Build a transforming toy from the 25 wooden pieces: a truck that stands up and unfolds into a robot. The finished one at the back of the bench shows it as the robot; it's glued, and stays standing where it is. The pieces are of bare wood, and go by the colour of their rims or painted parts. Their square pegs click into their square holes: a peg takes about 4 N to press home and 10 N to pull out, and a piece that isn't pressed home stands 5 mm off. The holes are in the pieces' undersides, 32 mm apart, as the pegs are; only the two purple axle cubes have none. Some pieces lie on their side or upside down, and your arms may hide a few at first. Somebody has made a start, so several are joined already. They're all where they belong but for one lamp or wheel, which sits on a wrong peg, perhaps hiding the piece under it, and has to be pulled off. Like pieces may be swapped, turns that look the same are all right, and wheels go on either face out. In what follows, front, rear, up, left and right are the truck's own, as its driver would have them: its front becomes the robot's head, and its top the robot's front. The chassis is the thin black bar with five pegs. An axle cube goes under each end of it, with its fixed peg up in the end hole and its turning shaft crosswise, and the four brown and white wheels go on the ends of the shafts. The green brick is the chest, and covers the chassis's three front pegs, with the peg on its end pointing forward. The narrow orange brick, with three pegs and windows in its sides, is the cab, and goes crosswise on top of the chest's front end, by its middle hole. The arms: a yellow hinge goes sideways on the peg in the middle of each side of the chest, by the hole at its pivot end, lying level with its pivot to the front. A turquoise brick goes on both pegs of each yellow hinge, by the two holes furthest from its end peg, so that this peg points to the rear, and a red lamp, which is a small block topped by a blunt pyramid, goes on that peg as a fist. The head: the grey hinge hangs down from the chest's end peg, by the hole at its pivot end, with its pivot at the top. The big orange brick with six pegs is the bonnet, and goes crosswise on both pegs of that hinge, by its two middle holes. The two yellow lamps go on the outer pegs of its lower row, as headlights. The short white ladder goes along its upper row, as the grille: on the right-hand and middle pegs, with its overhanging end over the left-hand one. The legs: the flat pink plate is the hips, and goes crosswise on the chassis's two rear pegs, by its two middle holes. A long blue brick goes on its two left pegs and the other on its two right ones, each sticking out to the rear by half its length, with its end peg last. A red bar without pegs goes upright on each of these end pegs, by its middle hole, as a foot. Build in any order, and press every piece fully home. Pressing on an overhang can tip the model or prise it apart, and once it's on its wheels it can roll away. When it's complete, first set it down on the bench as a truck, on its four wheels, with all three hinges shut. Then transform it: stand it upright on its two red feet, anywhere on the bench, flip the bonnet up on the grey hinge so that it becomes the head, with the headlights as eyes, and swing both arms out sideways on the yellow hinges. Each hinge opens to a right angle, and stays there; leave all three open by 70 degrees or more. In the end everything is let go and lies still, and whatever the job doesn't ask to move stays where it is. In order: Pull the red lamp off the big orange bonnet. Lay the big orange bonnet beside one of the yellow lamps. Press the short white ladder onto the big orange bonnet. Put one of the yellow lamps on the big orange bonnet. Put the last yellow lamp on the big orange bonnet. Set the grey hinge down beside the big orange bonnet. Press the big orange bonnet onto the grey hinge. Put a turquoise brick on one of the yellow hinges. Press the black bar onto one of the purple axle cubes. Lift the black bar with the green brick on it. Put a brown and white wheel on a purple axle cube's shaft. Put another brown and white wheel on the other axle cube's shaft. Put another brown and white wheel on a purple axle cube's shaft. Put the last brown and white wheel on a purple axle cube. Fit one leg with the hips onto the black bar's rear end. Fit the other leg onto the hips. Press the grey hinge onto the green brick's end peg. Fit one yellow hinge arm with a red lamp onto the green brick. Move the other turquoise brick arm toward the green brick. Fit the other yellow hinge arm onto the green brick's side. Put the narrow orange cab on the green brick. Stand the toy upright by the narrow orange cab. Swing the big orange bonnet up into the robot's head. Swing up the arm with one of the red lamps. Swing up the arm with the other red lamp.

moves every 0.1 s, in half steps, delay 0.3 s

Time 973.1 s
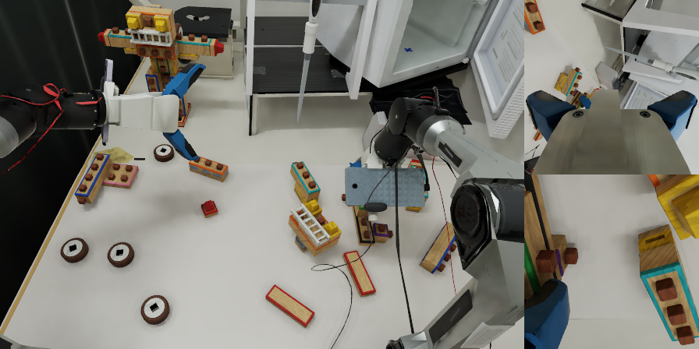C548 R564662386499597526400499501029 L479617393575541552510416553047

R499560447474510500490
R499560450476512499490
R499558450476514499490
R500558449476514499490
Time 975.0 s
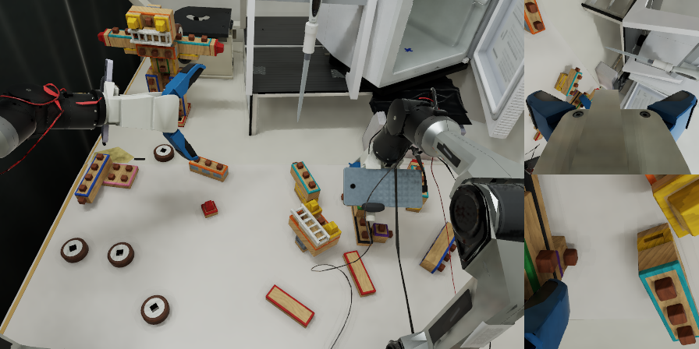C548 R564662387500597526400499503029 L479617393575541552510416553047

R500496503
R500496503
R500496503
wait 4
R500472503
R499444506
R489440531510496503490
R480452552518492504490
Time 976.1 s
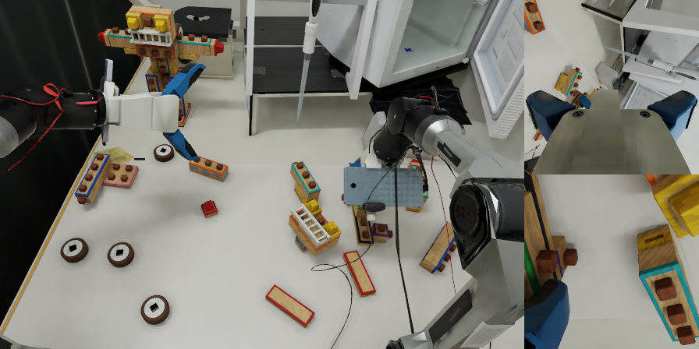C548 R564662387500597525400499503029 L479617393575541552510416553047

R477470559518490504490
R480484574524490501490
R486496585527492502490
R490506574522494503490
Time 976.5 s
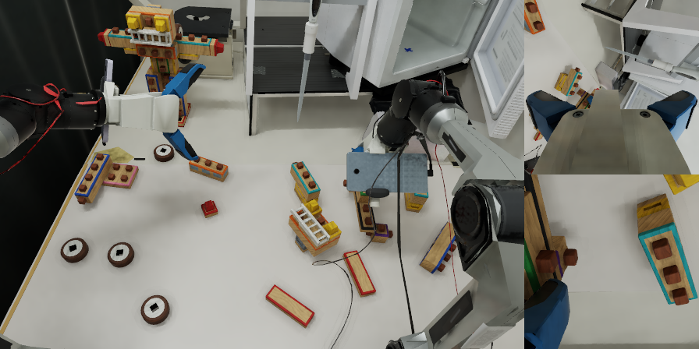C548 R564653391500595530400499501029 L479617393575541552510416553047

R501518560520498502490
R510526545516500500490
R516530533513502500490
R515538522507502499490
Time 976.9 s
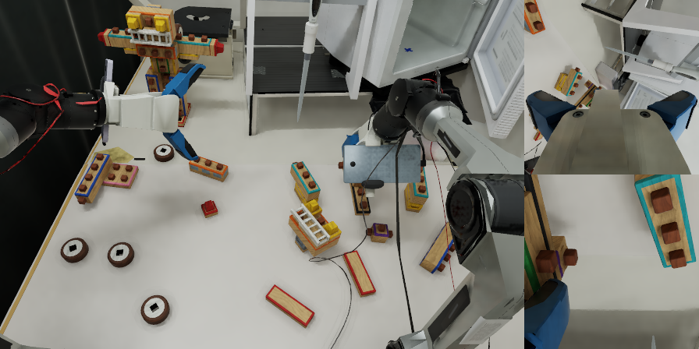C548 R562651402498591542400499496029 L479617393575541552510416553047

R507538512
R503536508
R502532506
R502530506
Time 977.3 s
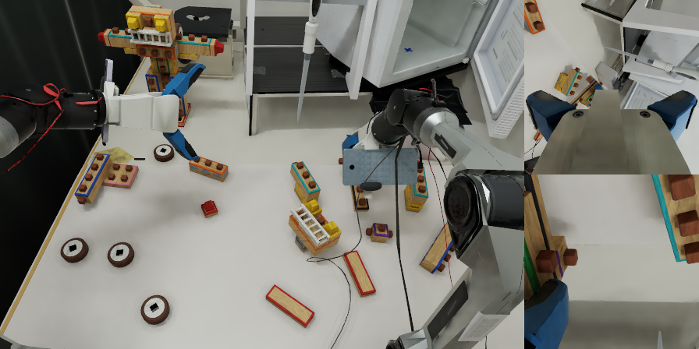C548 R564655407499588548400501496029 L479617393575541552510416553047

R502530506
R502530506
R501528504
R502522503
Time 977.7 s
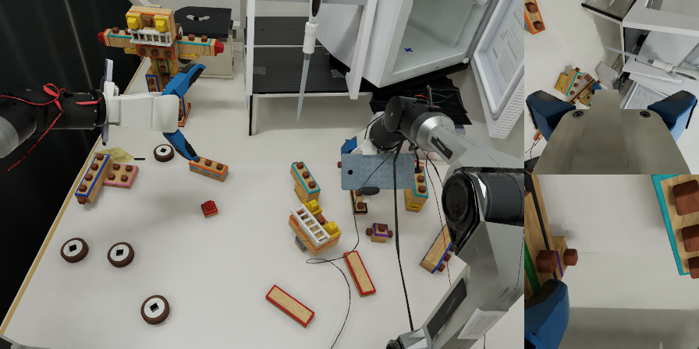C548 R564658407499588548400501496029 L479617393575541552510416553047

R502516503
R502514503
R502514503
R502514503
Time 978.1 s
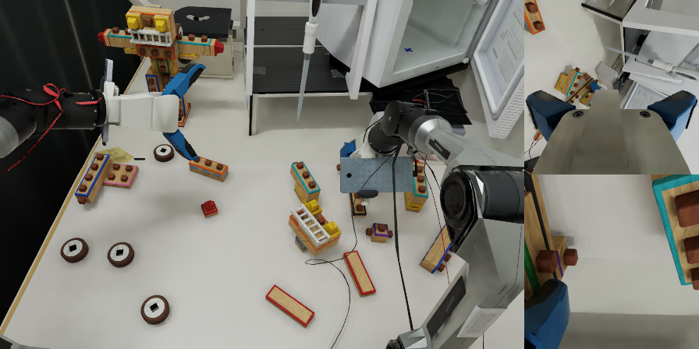C548 R564660407499588548400501496029 L479617393575541552510416553047

R501512502
R501506502
hold
hold
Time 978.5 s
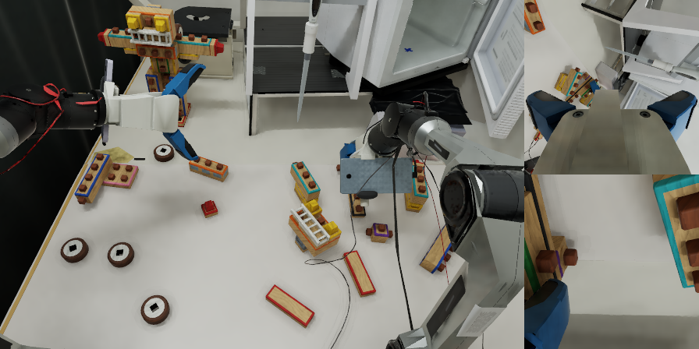C548 R564661408499588548400500497029 L479617393575541552510416553047

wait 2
R500500500500500500525
R500500500500500500525
R500500500500500500520
hold
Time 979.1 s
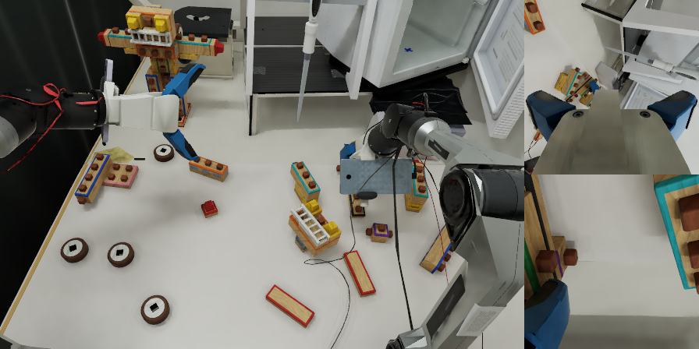C548 R564662408498588548400500497029 L479617393575541552510416553047

hold
hold
hold
R500480490
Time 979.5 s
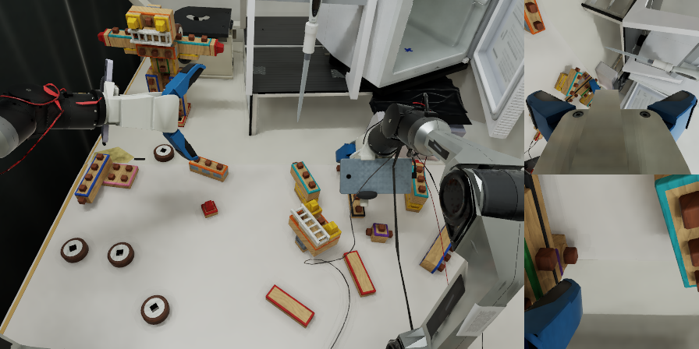C548 R564662408498587549400500497053 L479617393575541552510416553047

R499456483
R501446456
R503442436500500497500
R505454432499498496500
R505484419495498494500
R504502415495496494500
R503510416495496494500
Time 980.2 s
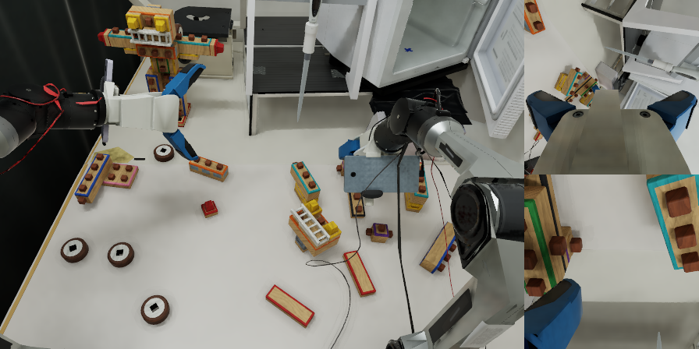C548 R564654404498587550400499497053 L479617393575541552510416553047

R502508432498496494500
R503514455500498497500
R502518473502500499500
R499520486503500500500
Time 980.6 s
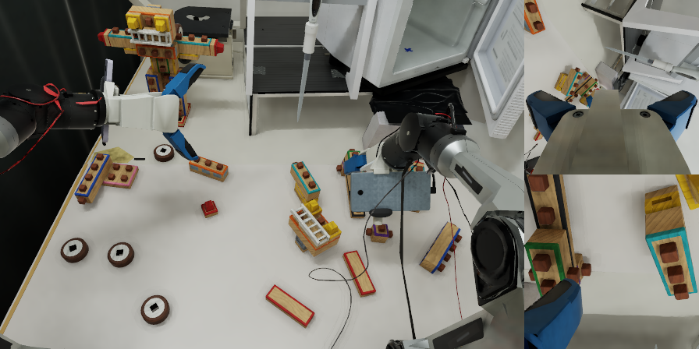C548 R565653389499588547400501496053 L479617393575541552510416553047

R498516491504502502500
R497510492
R498508494502502503500
R498508494
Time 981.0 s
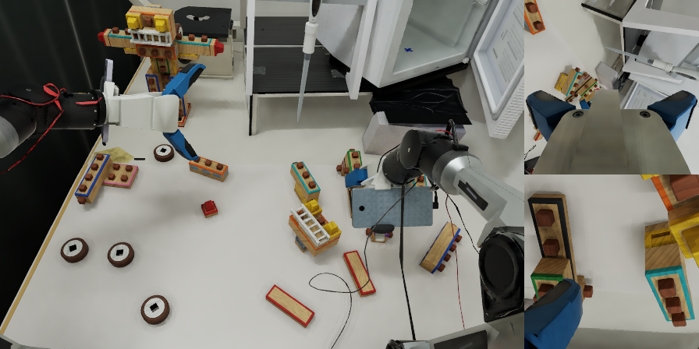C548 R565658384500589546400502496053 L479617393575541552510416553047

R498508494504502505500
R498508494
R500502497
R500496500
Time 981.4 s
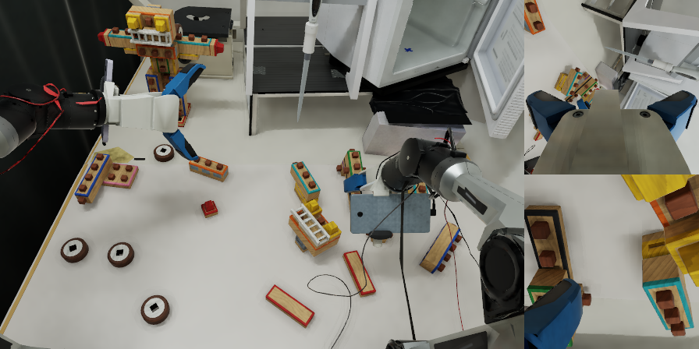C548 R565660383499588547400501497053 L479617393575541552510416553047

R500494503
R500494500
R500494500
R500496500
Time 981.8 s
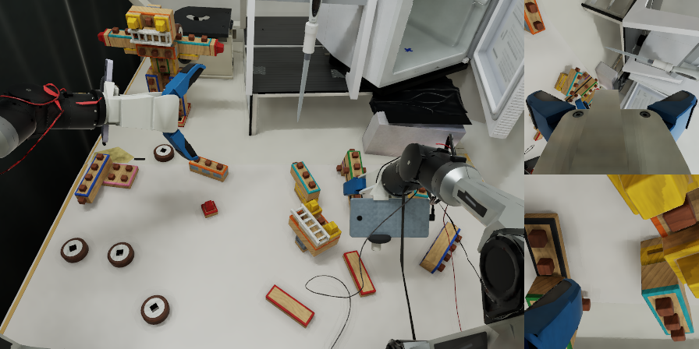C548 R565662382498588547400499498053 L479617393575541552510416553047

R500496500
hold
hold
hold
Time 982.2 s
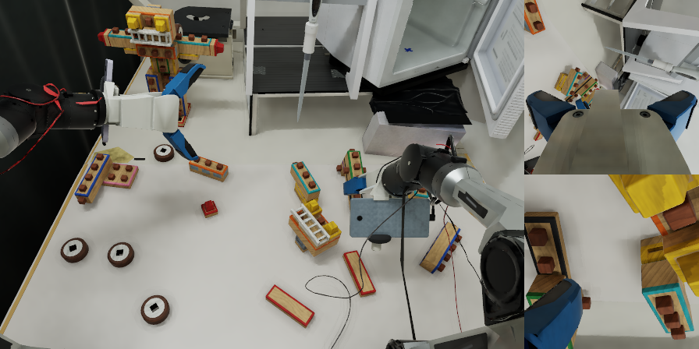C548 R565661382498588548400499498053 L479617393575541552510416553047

hold
R501518507
R500532513
R500536513
R500540510
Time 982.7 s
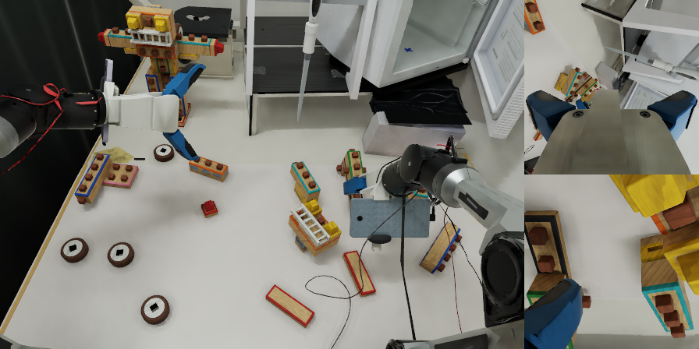C548 R565661382498587548400499497053 L479617393575541552510416553047

R501538507
R501536507
R501532504
R500530503
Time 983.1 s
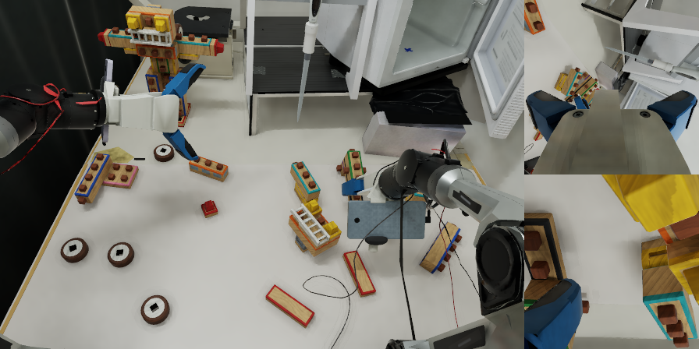C548 R565665384498587549400499498053 L479617393575541552510416553047

R501530502
R500530503
R500528503
R500522500
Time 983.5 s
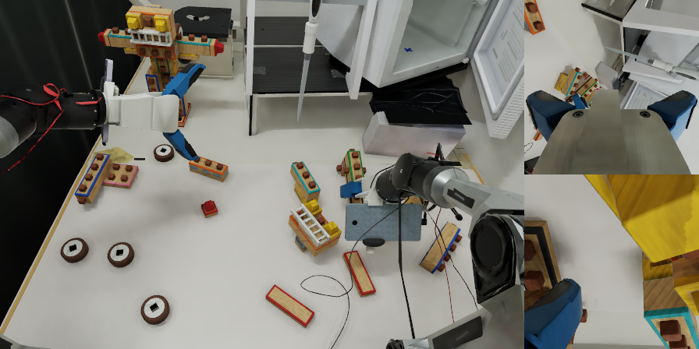C548 R565668385498587550400499497053 L479617393575541552510416553047

R500516497
R500514497
R500512497
R500512497
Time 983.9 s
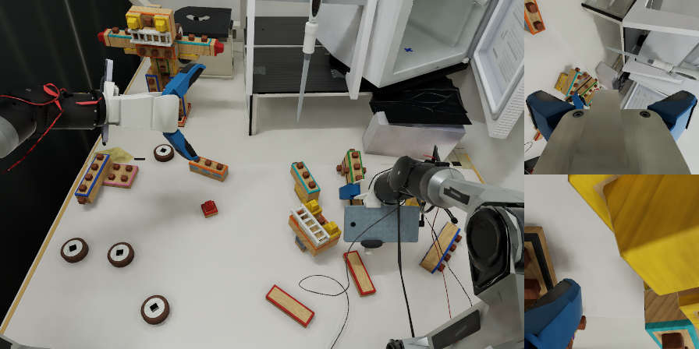C548 R565671386498587550400499498053 L479617393575541552510416553047

R500512497
R500510497
R500506500
hold
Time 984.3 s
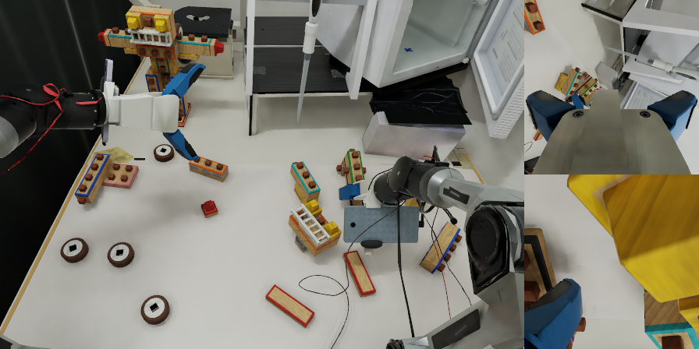C548 R565671386498587549400499497053 L479617393575541552510416553047

hold
hold
hold
R500498500500498500460
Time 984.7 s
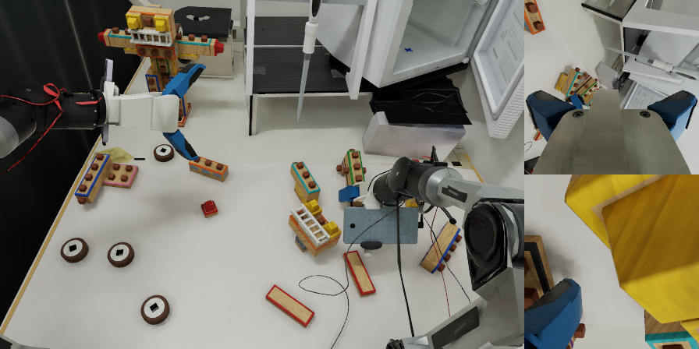C548 R565672386498588548400499497053 L479617393575541552510416553047

R500498500500498500460
R500498500500498500462
R500498500500500500472
R500498500500500500472
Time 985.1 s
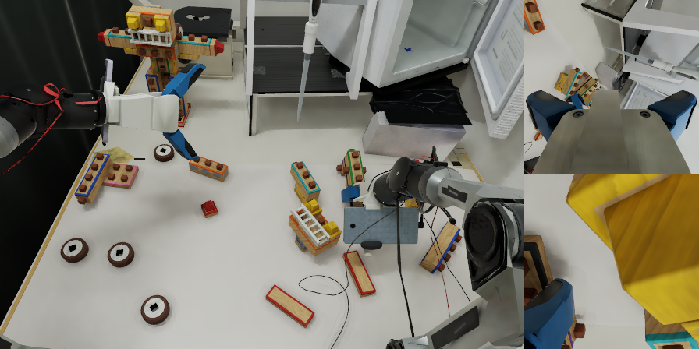C548 R565672386498588548400499497038 L479617393575541552510416553047

R499498498500500500472
R500498500
hold
R499474498
R499450498
R515430480488508501490
R531416468481516502490
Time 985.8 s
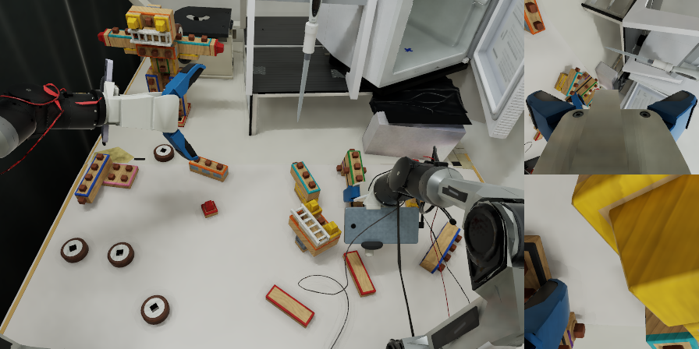C548 R565672386498588548400499497029 L479617393575541552510416553047

R543428454477520500490
R545446447478520497490
R540464451482516496490
R535470460486512496490
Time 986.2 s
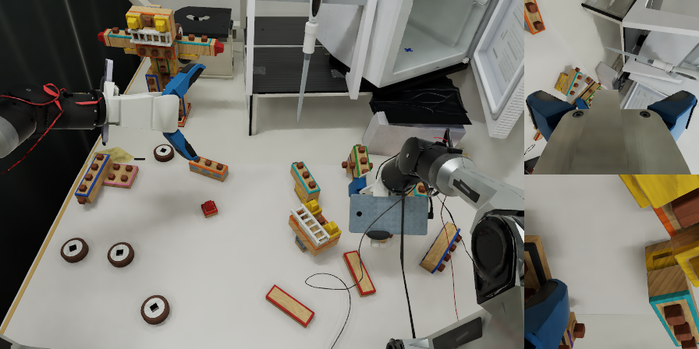C548 R567663382498591540400497503029 L479617393575541552510416553047

R527474476492508496490
R519486485496502498490
R514496489
R510500490502498499490
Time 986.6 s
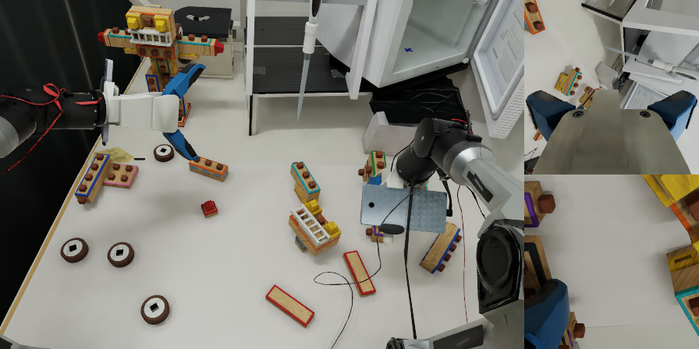C548 R572659374502596529401498512029 L479617393575541552510416553047

R507504489500496500490
R504508489
R503508490500496500490
R503508490
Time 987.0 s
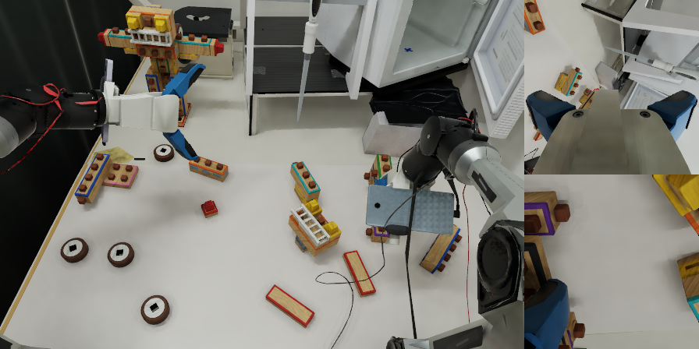C548 R575659372503596526401499513029 L479617393575541552510416553047

R502502499503496500490
R500498503
R501494507
R501494507
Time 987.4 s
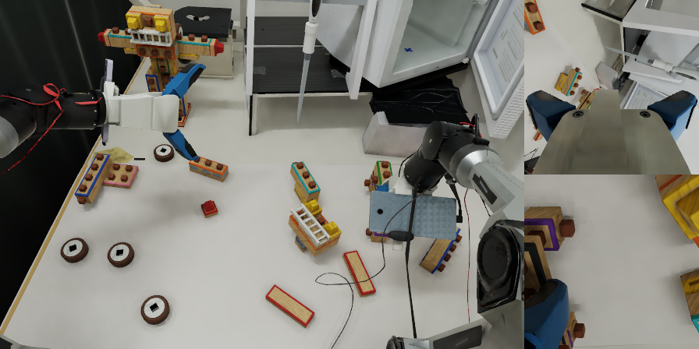C548 R576661369502597524401499511029 L479617393575541552510416553047

R501492507
R499494506
R499494506
R501496504
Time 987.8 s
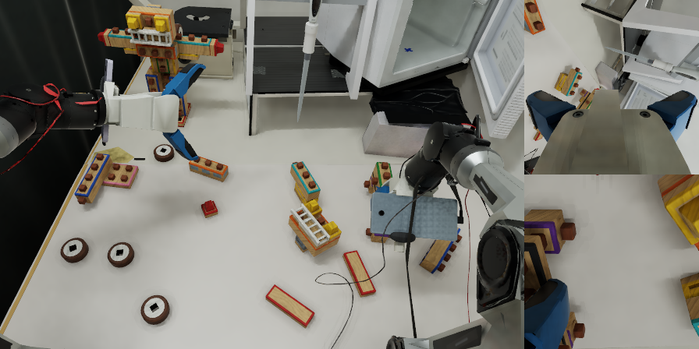C548 R576662369502597524401499511029 L479617393575541552510416553047

R500496503
hold
hold
hold
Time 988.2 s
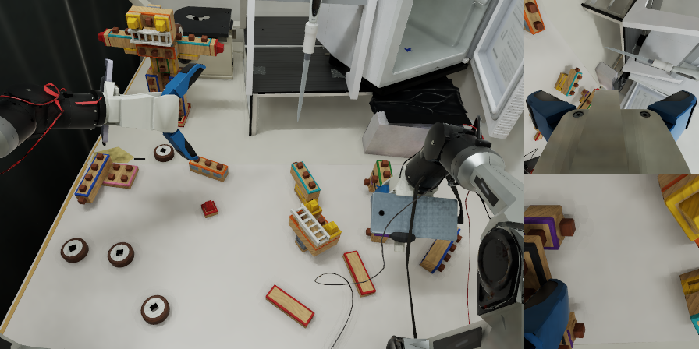C548 R576661370502597526401499510029 L479617393575541552510416553047

hold
R500506500
R499512498
R499516498499500498490
R497520500
R498516501
R500512500
R499510498
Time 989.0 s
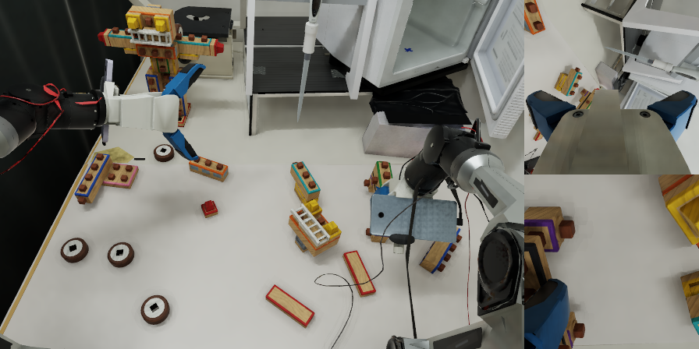C548 R576662369502596526401499510029 L479617393575541552510416553047

R499510498
R499508498
R499508498
R499508498
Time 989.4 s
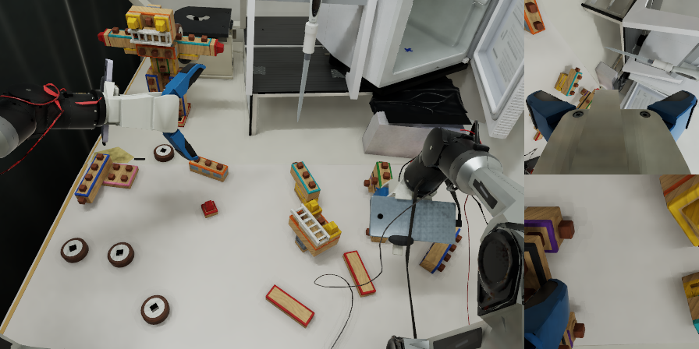C548 R576663370502596527401499511029 L479617393575541552510416553047

R500506500
hold
hold
hold
hold
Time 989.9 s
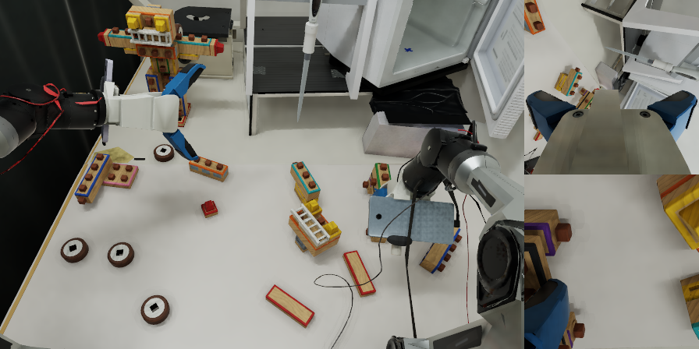C548 R575664369502597526401499511029 L479617393575541552510416553047

hold
R500504500
R500510500
R499516498500500497490
R498518497
R499512498
R500506497
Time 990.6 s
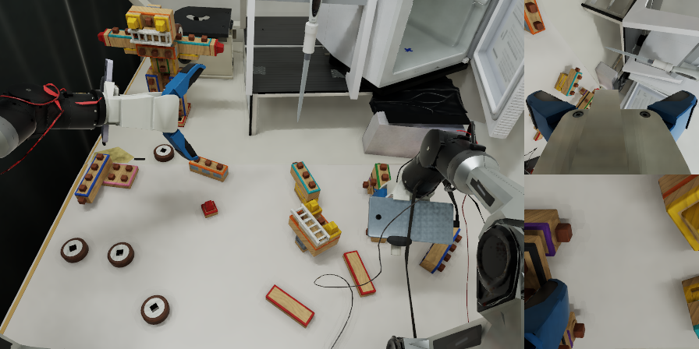C548 R575664370502597526401499511029 L479617393575541552510416553047

R500504497
hold
hold
hold
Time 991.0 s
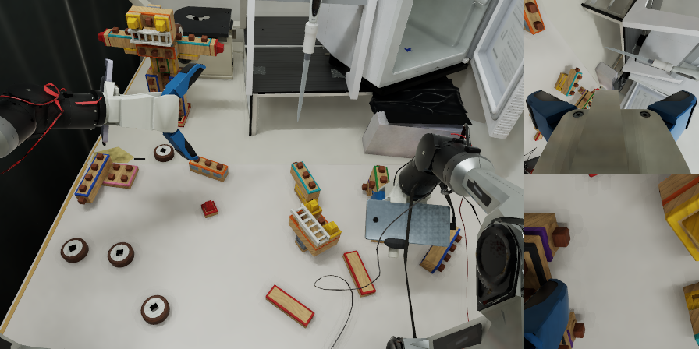C548 R575666370503596526401501511029 L479617393575541552510416553047

hold
R497518487496496501490
R494532477490492500490
R491540469486490501490
R490544462482492504490
R492544458480498503490
R494546454480502503490
R494546454480508503490
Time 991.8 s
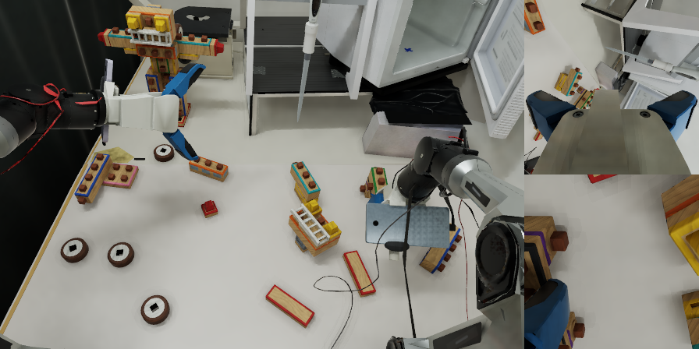C548 R575667370503596526400501508029 L479617393575541552510416553047

R495546455480512503490
R497546454480514503490
R500546454480518503490
R499528473488512504490
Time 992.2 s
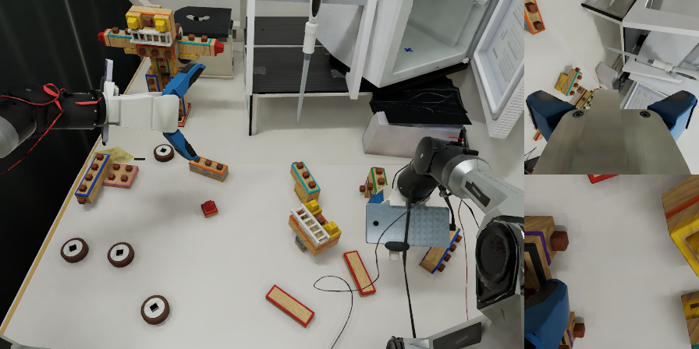C548 R575667370503596526400502507029 L479617393575541552510416553047

R500508490497504502490
R500498497498500501490
R500490503501496502490
R500490503
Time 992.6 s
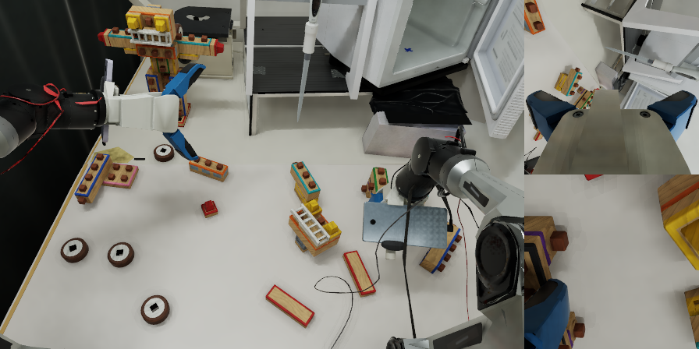C548 R575667370505596526401502511029 L479617393575541552510416553047

R498492501
R498492501
R498492501
R498492501
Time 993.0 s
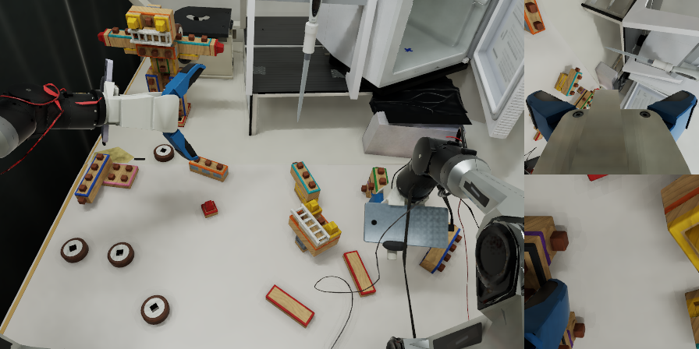C548 R575667370505596526401502510029 L479617393575541552510416553047

R498492501
R498492501
R498494501
R498496501
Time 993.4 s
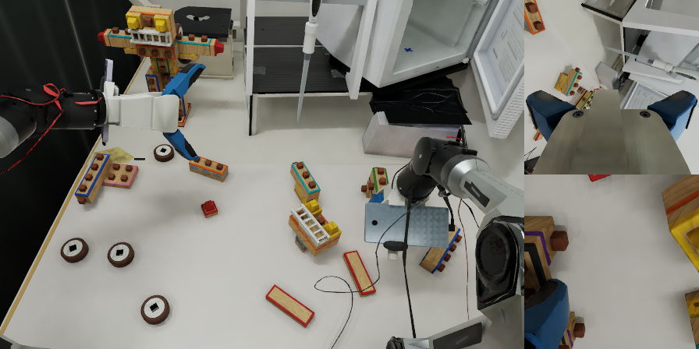C548 R575667370504596526400502510029 L479617393575541552510416553047

R501496502
hold
hold
hold
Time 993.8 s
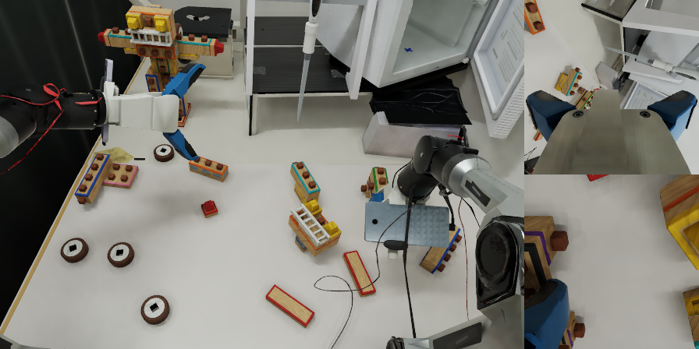C548 R575667370504597526400501510029 L479617393575541552510416553047

hold
R495468504500498497490
R493440508502496496490
R492446506
R479454519506484488490
R465460530508474481490
R473470527506478482490
R466470532511476481490
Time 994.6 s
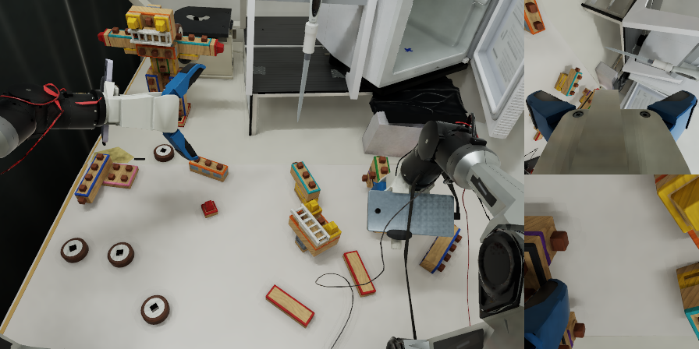C548 R574659371504596528400502508029 L479617393575541552510416553047

R457468536514474479490
R465476530512478483490
R457470536516478485490
R448466544518474484490
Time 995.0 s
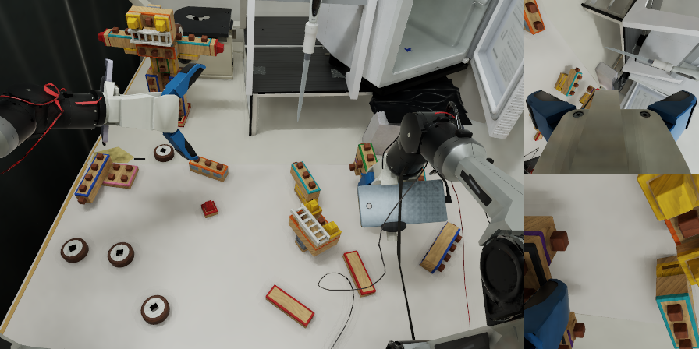C548 R568654376508594532401511494029 L479617393575541552510416553047

R452468543517476486490
R444466542519474485490
R435470541519472482490
R446476535516478485490
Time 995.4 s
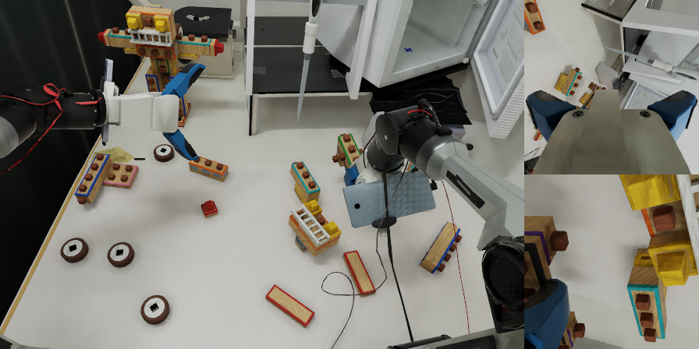C548 R560650380511591539404520480029 L479617393575541552510416553047

R438476534518476484490
R428476531518472484490
R438480528516476485490
R431480526518476484490
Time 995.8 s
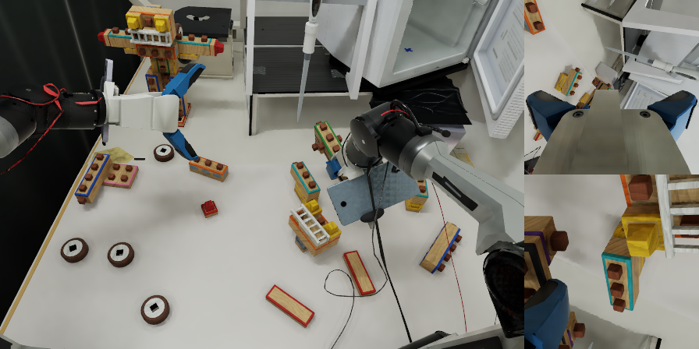C548 R550645384511587548410529469029 L479617393575541552510416553047

R423480522519474482490
R434482519516478485490
R427482517519476485490 L514498482498508507500
R419480513520472484490 L526496462497514515500
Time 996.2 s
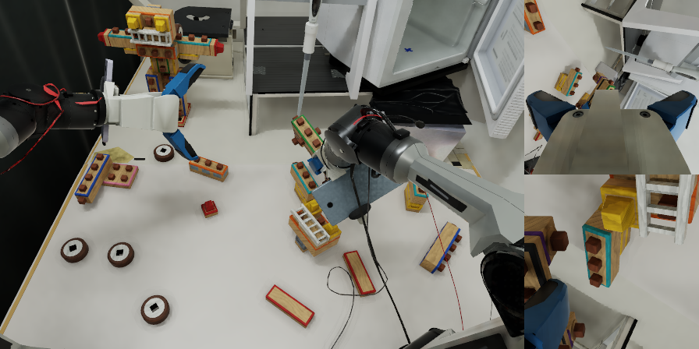C548 R540642386512582555418539459029 L479617393575541552510416553047

R429482513519476485490 L529496459497516515500
R422482508519474485490 L528498448493518521500
R417482504519474485490 L524500443493516523500
R421482503519476488490 L520502444494514525500
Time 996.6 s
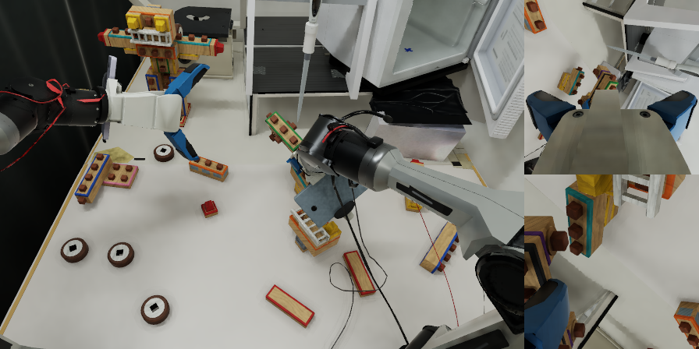C548 R529639387510576564427550452029 L481616391574545550515416553047

R420480499520476490490 L510502449494510528500
R424478497520478490490 L501502456494508528500
R428478496518480491490 L496504462494504525500
R442484497515482493490 L494504469495502519500
